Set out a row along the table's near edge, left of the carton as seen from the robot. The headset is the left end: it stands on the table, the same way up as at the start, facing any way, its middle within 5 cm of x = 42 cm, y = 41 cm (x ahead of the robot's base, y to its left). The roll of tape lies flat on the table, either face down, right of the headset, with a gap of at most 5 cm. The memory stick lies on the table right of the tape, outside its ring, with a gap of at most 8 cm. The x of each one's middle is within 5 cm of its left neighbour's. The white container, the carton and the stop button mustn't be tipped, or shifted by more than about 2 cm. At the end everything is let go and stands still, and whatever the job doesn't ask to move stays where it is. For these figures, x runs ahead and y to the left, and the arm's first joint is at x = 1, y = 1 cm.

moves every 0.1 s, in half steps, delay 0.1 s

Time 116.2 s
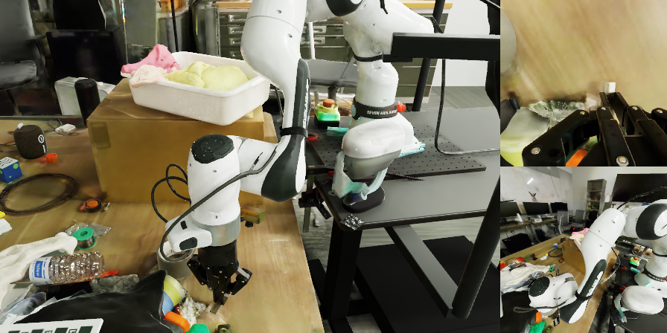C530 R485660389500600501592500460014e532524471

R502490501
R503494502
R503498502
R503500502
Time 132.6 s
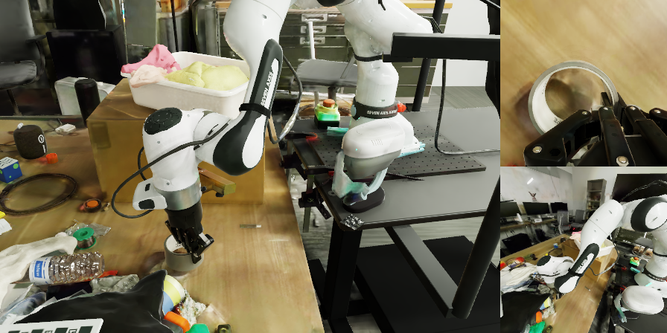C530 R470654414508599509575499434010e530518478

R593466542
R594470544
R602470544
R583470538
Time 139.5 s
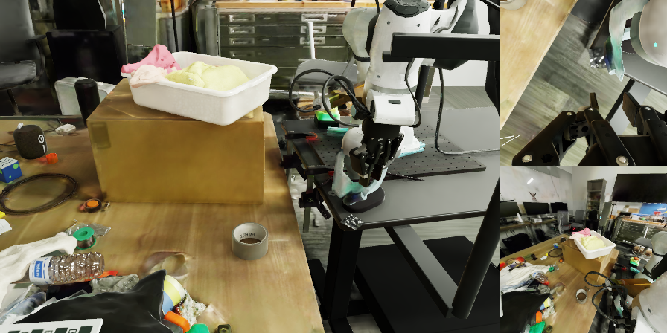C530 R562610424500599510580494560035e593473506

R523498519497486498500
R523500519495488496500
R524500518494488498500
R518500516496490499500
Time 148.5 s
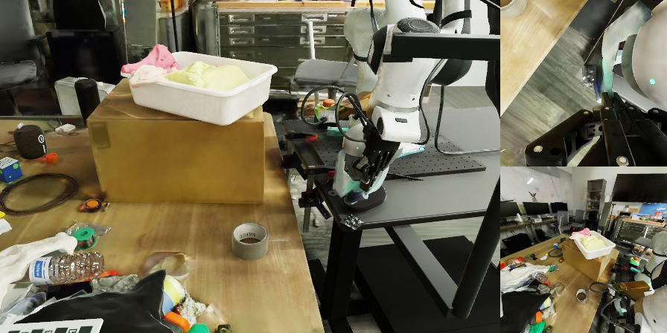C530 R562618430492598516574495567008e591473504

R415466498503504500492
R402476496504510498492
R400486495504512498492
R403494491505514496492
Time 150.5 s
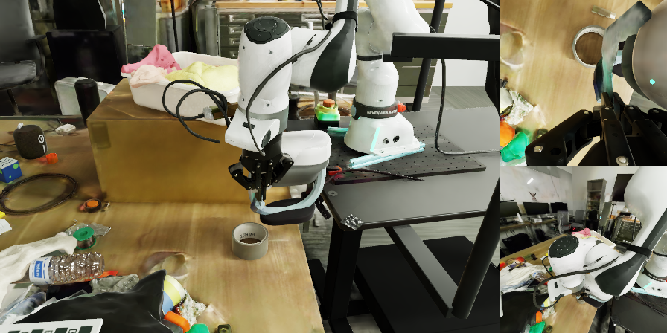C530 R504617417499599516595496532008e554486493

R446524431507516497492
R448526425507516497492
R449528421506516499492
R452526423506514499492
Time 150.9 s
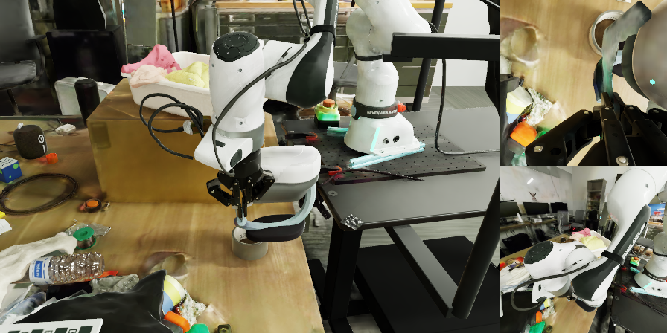C530 R495621408501599517597495523008e545494486

R453530422506516499492
R453536424506516499492
R459534431506516499492
R469544448506510499492
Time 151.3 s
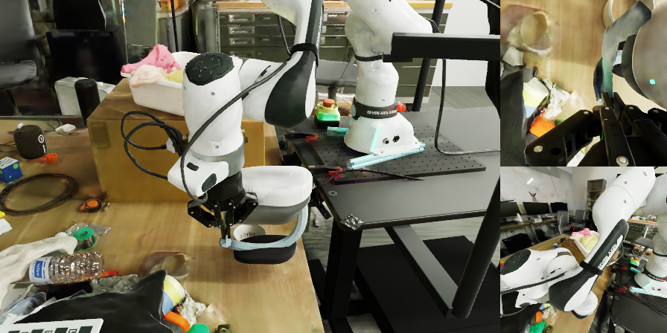C530 R487626398503599516599495514008e539505479

R480548463506504499492
R489536477
R497530488506498499492
R503522492
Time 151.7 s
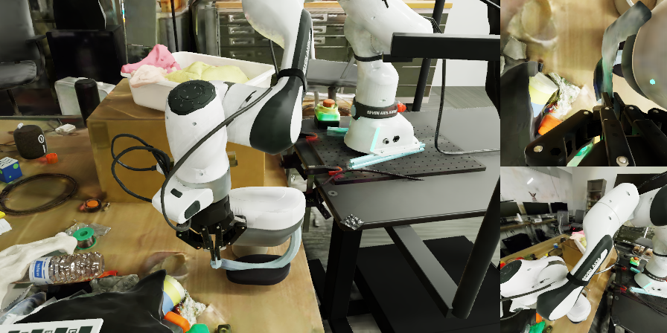C530 R483635393504599516599494510008e535515474

R504516495
R506514495
R506506495
R507504493
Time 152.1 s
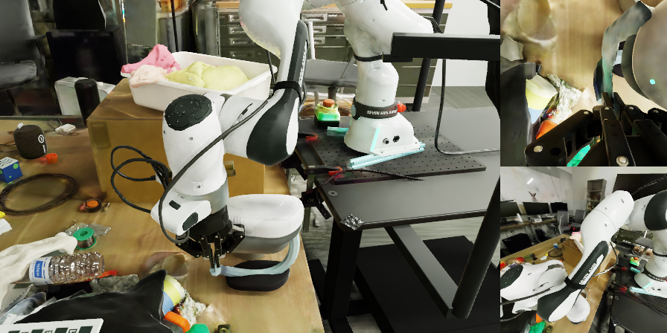C530 R483639393505598517599493509008e533518473

R506504492
R504502491
R504504491
R504506491
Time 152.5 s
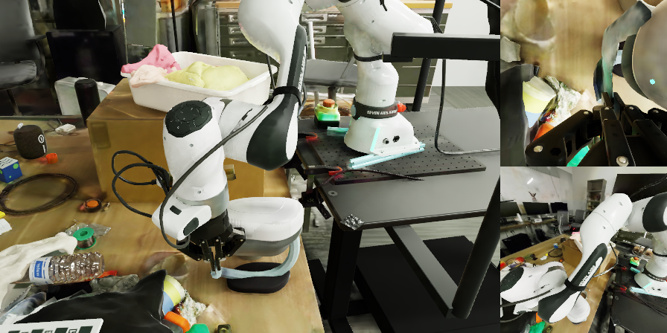C530 R483641393505598518599493509008e533519473

R504504491
R504504491
R504504491
R504504491
R504504491
R504504491
R504504491
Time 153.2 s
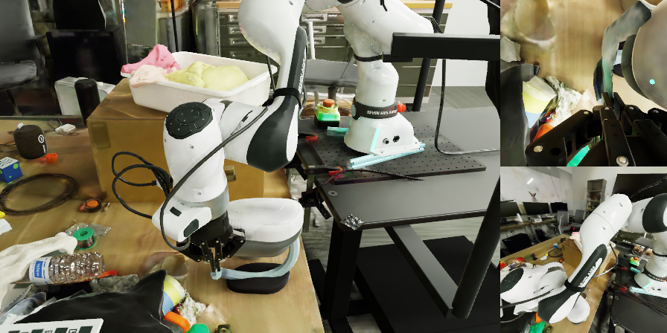C530 R483642393505598518599493509008e533520472

R505504494
R504504495
R504502498
R503502500
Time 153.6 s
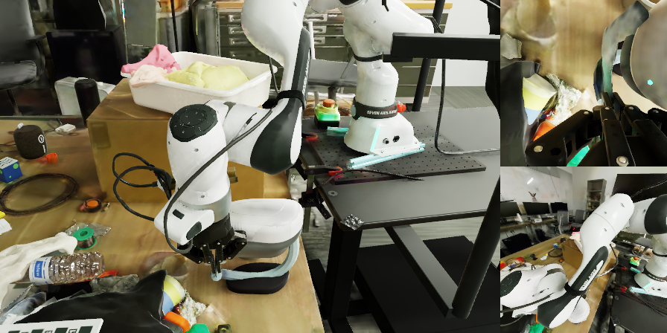C530 R483642392503598519599495510008e534520471

R503502500
R503502500
R503502500
R503502500
R503502500
R503502500
R503502500
R503502500
R503502500498500499528
R503502500498500499528
R503502500498500499526
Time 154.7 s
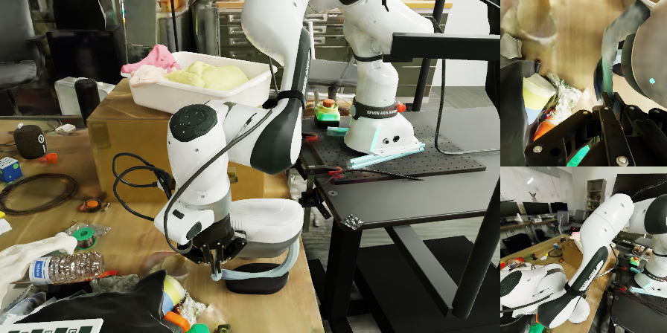C530 R483642392503598519599495511014e534520471

R503500502501500498517
R505498504501500498507
R502496504
R502496504
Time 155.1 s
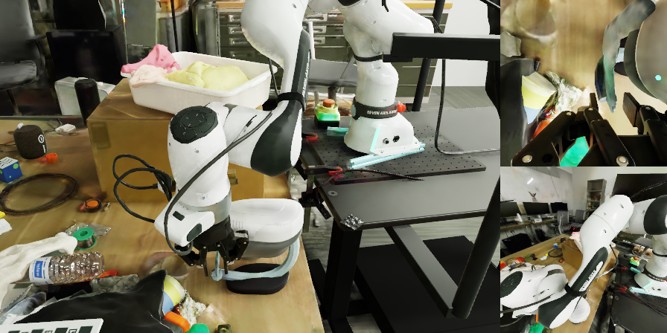C530 R483643392503598518599495511036e534520471

R502496504
R502496504
R502496504
R502496504
R502496504
R504480495
R504464488
R502450480
R504436478
R489420477
R476408478
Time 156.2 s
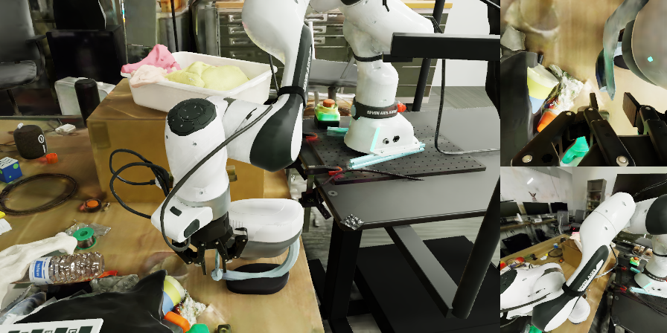C530 R482638389503598517599495510036e535520470

R456400478
R445398480
R459426485
R475458490
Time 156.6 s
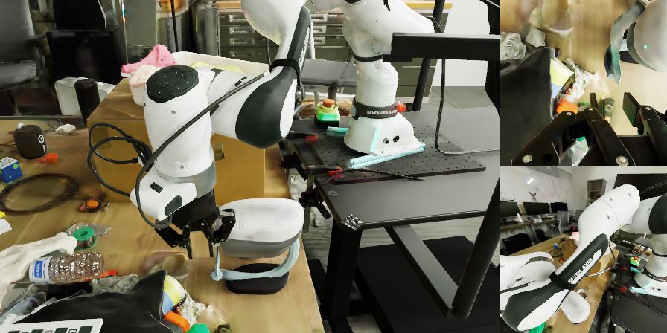C530 R476624386502598518599496510036e536519470

R493488493
R501506496
R504508498
R501504498
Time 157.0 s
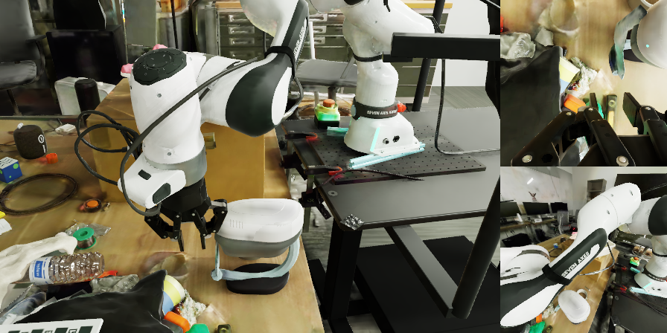C530 R474621385502598518599496510036e536520469

hold
hold
hold
hold
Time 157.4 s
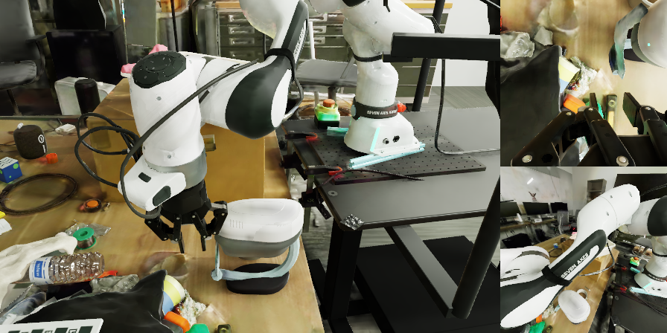C530 R474621385503598518599495510036e536521469

hold
hold
hold
hold
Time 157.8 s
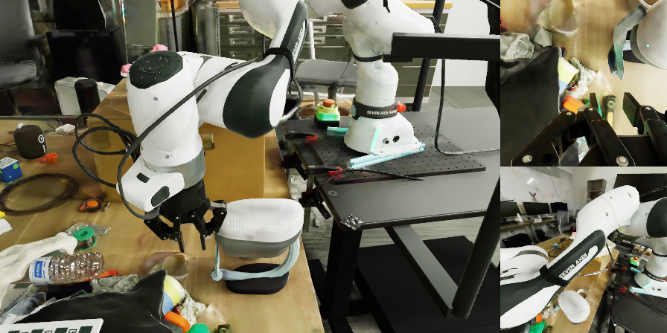C530 R474621385504598519599494511036e535522469

hold
hold
hold
hold
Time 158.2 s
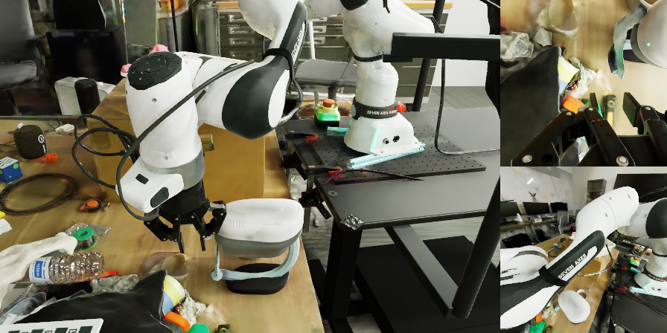C530 R474621384504598519599494511036e535522468

hold
hold
hold
hold
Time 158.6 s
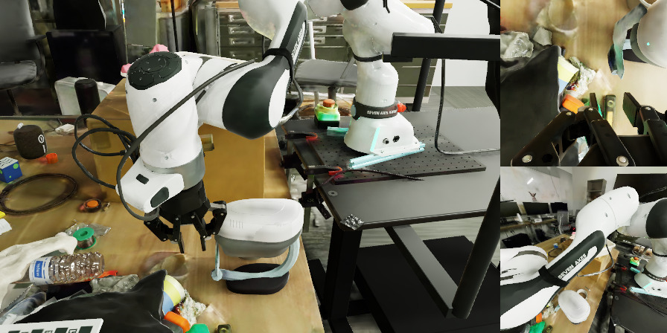C530 R474621384504598519599494511036e535522468

hold
hold
hold
hold
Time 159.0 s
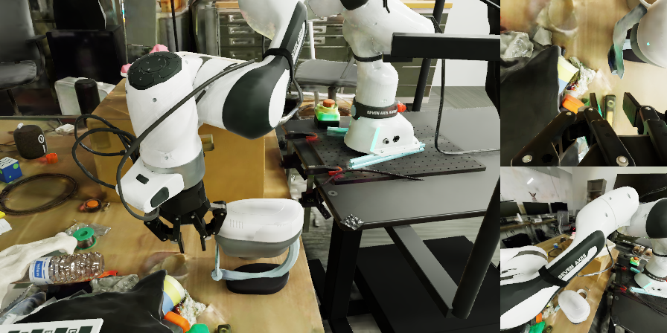C530 R474621384504598519599494511036e535522468

hold
hold
hold
hold
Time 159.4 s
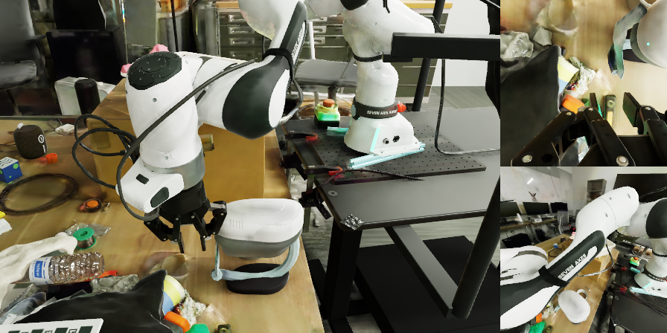C530 R474621384504598519599494511036e535522468

done
